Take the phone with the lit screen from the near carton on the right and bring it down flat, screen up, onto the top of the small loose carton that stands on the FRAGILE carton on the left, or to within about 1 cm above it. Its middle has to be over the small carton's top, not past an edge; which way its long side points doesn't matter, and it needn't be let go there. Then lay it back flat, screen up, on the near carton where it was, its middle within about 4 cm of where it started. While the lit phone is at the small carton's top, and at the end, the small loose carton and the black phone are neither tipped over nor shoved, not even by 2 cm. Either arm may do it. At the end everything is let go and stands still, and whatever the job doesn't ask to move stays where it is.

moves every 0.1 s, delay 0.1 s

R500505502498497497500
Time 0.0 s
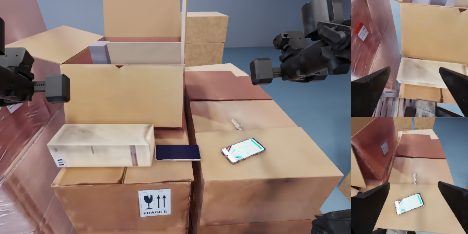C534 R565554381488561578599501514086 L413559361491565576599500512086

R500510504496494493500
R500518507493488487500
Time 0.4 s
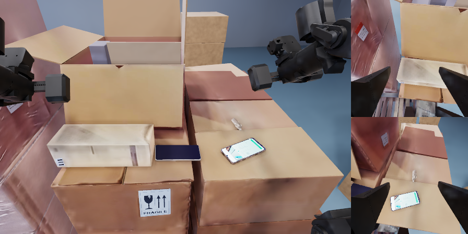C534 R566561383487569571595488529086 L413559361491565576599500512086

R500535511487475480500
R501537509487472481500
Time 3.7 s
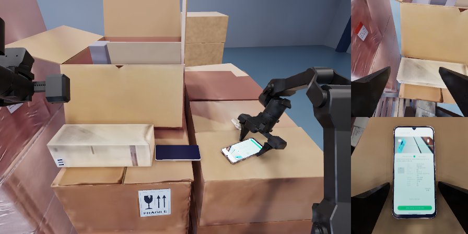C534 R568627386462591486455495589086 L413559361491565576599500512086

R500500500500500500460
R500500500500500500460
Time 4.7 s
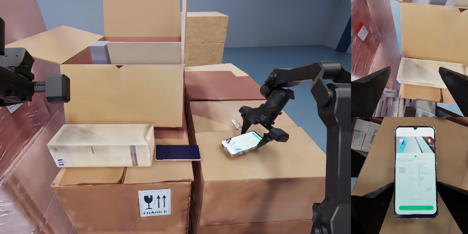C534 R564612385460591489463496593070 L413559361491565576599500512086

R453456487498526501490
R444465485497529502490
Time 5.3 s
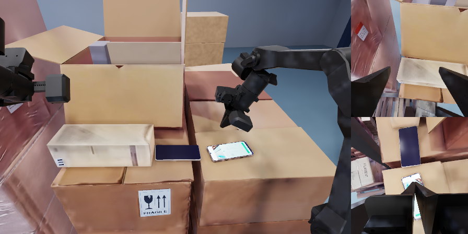C534 R530594376457590507517500599000 L413559361491565576599500512086

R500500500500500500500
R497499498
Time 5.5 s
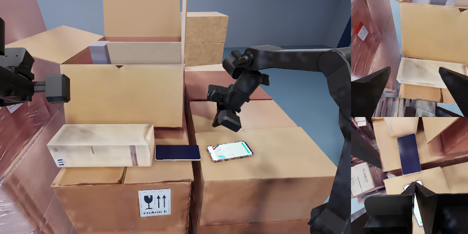C534 R535595377458590506512499599000 L413559361491565576599500512086

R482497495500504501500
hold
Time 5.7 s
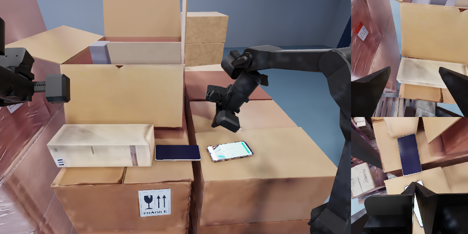C534 R529593376457590507517500599000 L413559361491565576599500512086

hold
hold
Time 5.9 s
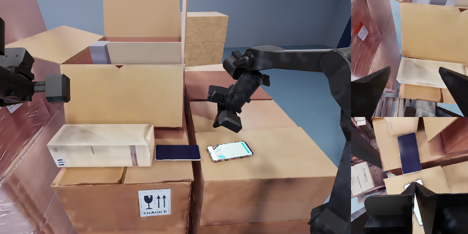C534 R529594376457590508517499599000 L413559361491565576599500512086

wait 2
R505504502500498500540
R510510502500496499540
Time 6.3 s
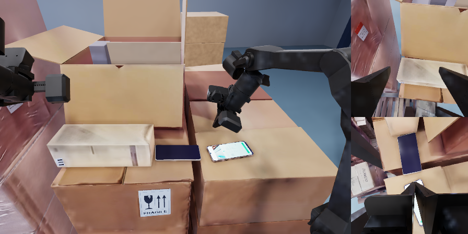C534 R530594376457590508517499599009 L413559361491565576599500512086

R520519505501491499540
R527526507501488499540
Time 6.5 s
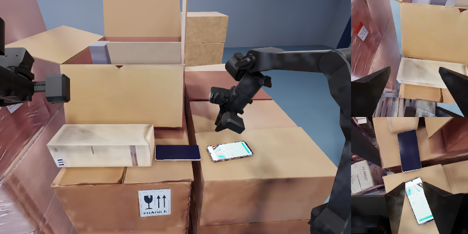C534 R533597377458590506511499599049 L413559361491565576599500512086

R535534509502484499538
R541539510502482499526
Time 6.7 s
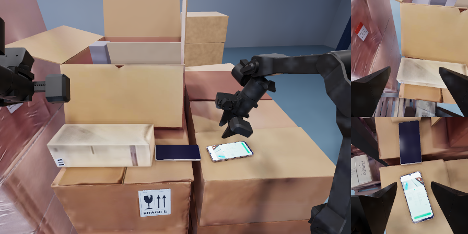C534 R540604379458591502501498600082 L413559361491565576599500512086

R538537510502482499505
R534532509502484499500
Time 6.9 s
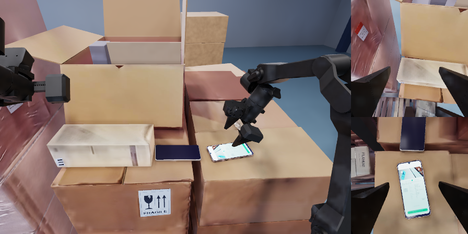C534 R549611381458591498488496599087 L413559361491565576599500512086

R522522505501489500500
R516514504501494500500
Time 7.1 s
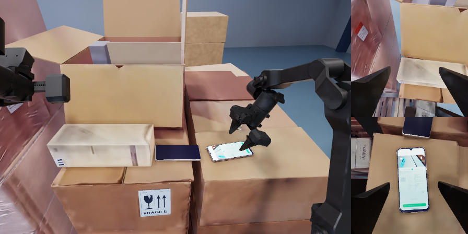C534 R554616382458591495479495598086 L413559361491565576599500512086

R506506503
R502503501
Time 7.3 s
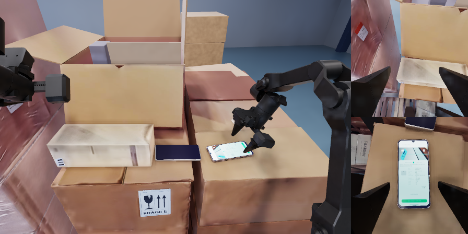C534 R556618382458591495478495597086 L413559361491565576599500512086

hold
hold
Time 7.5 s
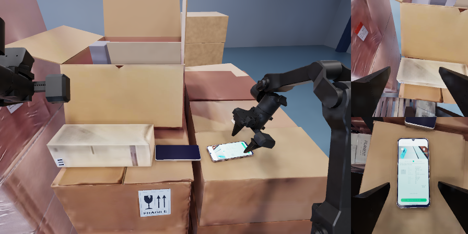C534 R556618382458591495477495597086 L413559361491565576599500512086

hold
R499506501
R499511502
R498516501
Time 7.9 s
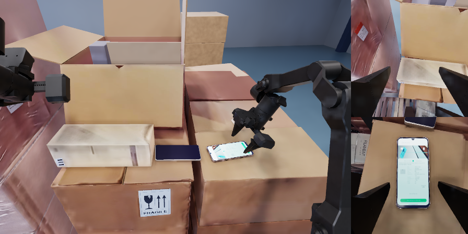C534 R555620383458591495477495597086 L413559361491565576599500512086

R499517501
R499514501
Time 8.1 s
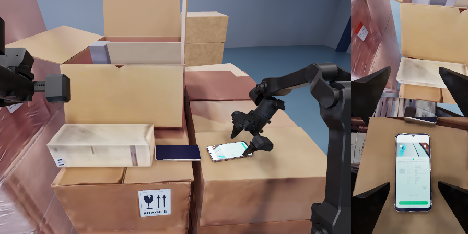C534 R555623383458591495477495597086 L413559361491565576599500512086

R499510500
R500507500
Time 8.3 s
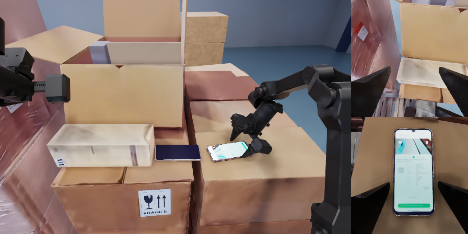C534 R555625383458591495477495597086 L413559361491565576599500512086

R500504501
hold
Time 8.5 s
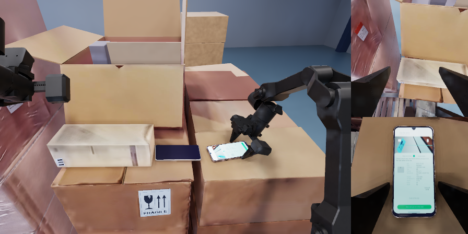C534 R555626383458591495477495597086 L413559361491565576599500512086

hold
hold
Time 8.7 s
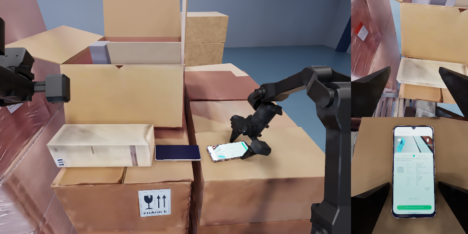C534 R555627383458591495477495597086 L413559361491565576599500512086

hold
R500500500499500500460
R500500500499500500460
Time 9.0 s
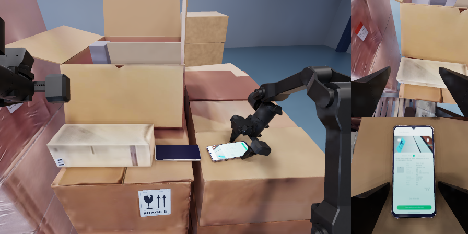C534 R555627383458591494477495597073 L413559361491565576599500512086

R501500500500500500460
R500500500500500500460
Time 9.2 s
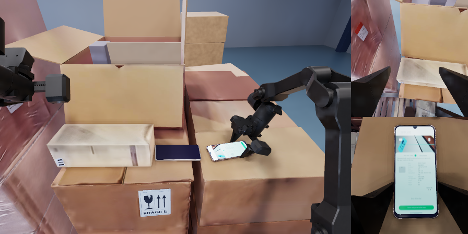C534 R555627383458591494477496597071 L413559361491565576599500512086

R500500500500500500460
R500500500500500500460
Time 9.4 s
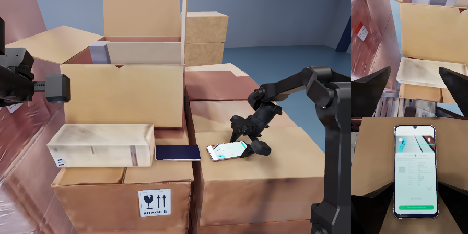C534 R555627383458591494477496597071 L413559361491565576599500512086

R501497500
R500495500
R499483500
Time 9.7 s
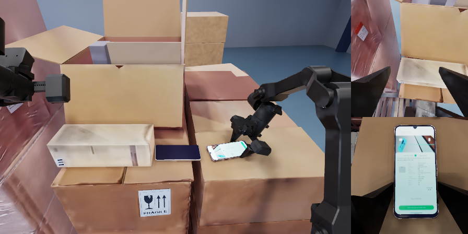C534 R555626383458591494477496597070 L413559361491565576599500512086

R498474500
R490459496500503500490
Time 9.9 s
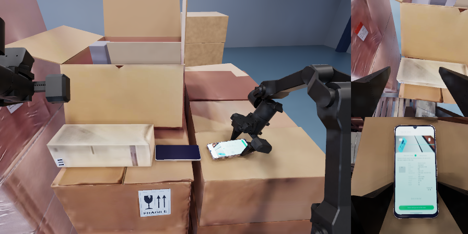C534 R555621383458591494477496597070 L413559361491565576599500512086

R481449494500506500490
R465448490499511501490
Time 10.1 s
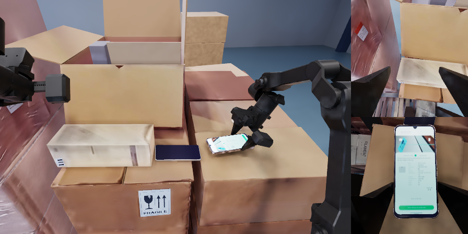C534 R551611382459591496481496598070 L413559361491565576599500512086

R454453488498514502490
R444464486498517502490
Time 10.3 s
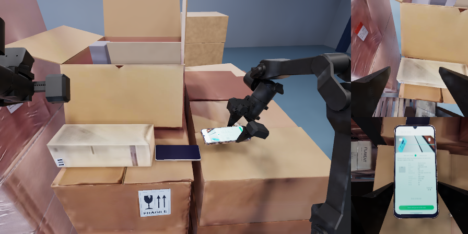C534 R543602380458591498490497600070 L413559361491565576599500512086

R440471485498517501490
R437481486498517501490
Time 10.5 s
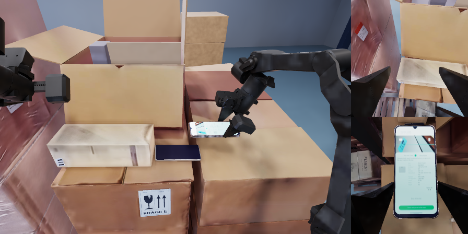C534 R530596377458591502503499600070 L413559361491565576599500512086

R436485487499517501490
R434491489500515502490
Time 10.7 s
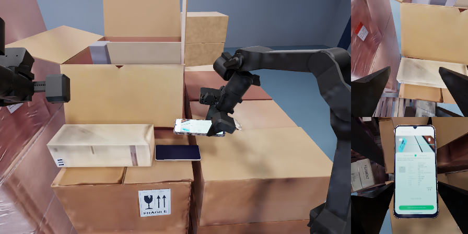C534 R517594374458591506514500599070 L413559361491565576599500512086

R433494489499514502490
R432499492499511502490
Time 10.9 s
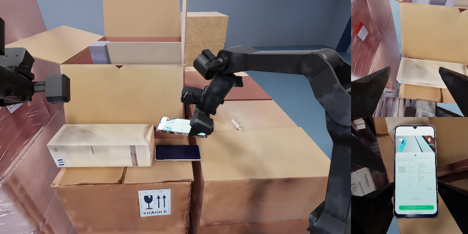C534 R507593372458590509521500598070 L413559361491565576599500512086

R433502494499509501490
R438505497500506501490
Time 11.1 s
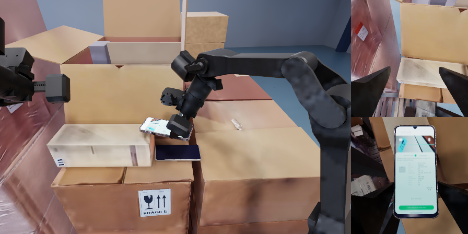C534 R490594370459590512530501596070 L413559361491565576599500512086

R443506499500504501490
R459506501
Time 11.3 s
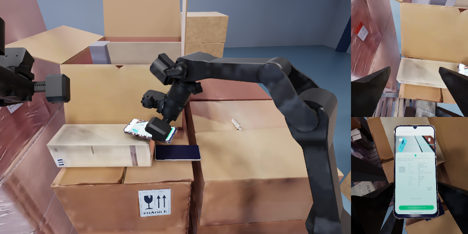C534 R479596370459590513532501595070 L413559361491565576599500512086

R472504501
R487502501
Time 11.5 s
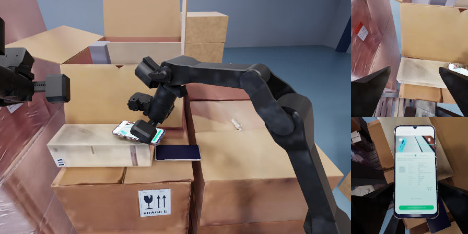C534 R473597370459590513533501594070 L413559361491565576599500512086

R496499501
hold
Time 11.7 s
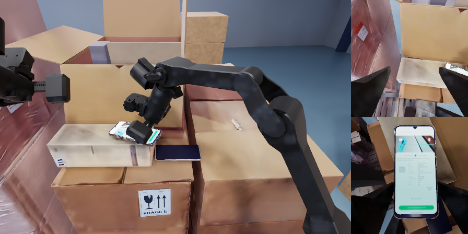C534 R472597370459590513533501595070 L413559361491565576599500512086

hold
hold
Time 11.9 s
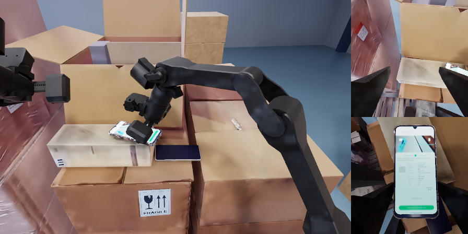C534 R472597370459590513533501594070 L413559361491565576599500512086

hold
R499501499
R499503499
R500505500
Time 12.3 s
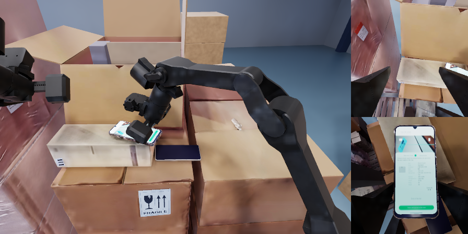C534 R471598370459590513533501595070 L413559361491565576599500512086

R500505500
R500504500
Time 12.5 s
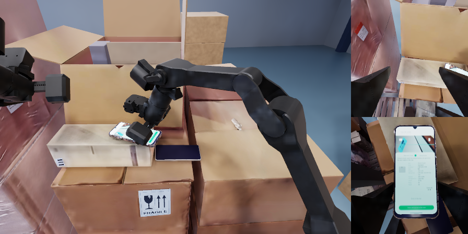C534 R471598370459590513533501594070 L413559361491565576599500512086

R501505501
R501503501
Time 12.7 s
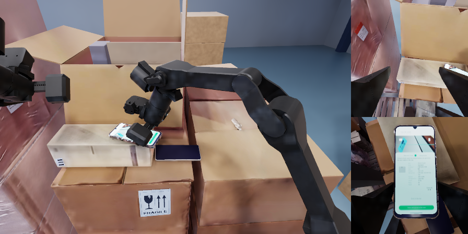C534 R471600370459590513533501594070 L413559361491565576599500512086

R501505500
R501504500
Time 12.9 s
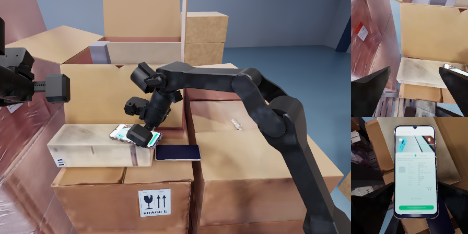C534 R472601370459590513533501594070 L413559361491565576599500512086

R500504500
R500505500
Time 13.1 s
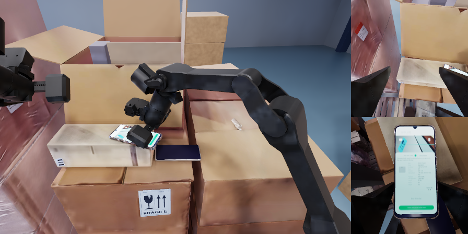C534 R472601370459590513533501594070 L413559361491565576599500512086

R500505500
R500500500
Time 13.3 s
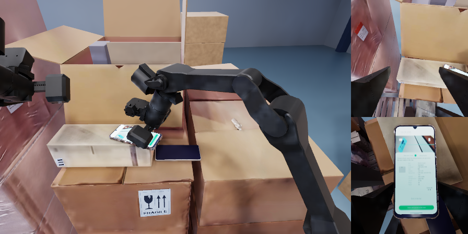C534 R471601370459590514533501594070 L413559361491565576599500512086

R500500500
hold
